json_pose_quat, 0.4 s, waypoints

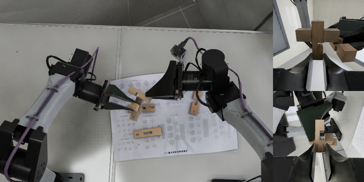R 284 6 186, 0 98 -22, -6 -22 -97, 19. L 246 65 194, -29 -94 -20, 96 -29 0, 19. Camera 146 42 1028, 17 1 -99, 4 -100 0
{"right": {"position": [0.284, 0.006, 0.186], "rotation": [0.625, -0.780, 0.023, 0.016], "gripper": 0.019}, "left": {"position": [0.246, 0.065, 0.194], "rotation": [0.375, 0.623, 0.461, -0.508], "gripper": 0.019}}

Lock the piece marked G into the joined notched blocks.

{"right": {"position": [0.277, 0.009, 0.177], "rotation": [0.622, -0.778, -0.017, 0.083], "gripper": 0.000}, "left": {"position": [0.246, 0.065, 0.195], "gripper": 0.000}}
